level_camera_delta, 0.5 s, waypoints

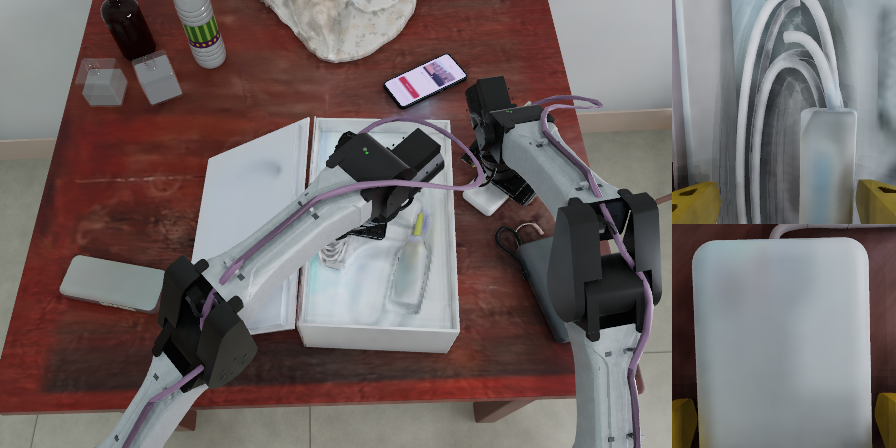R 263 826 504, 31 91 29, 70 -1 -72, 80. L -30 729 380, -30 88 36, 94 35 -6, 61. Camera 846, -4 89 45, 100 4 0

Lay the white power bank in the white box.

R500500500500500500441 L503475495509503499499
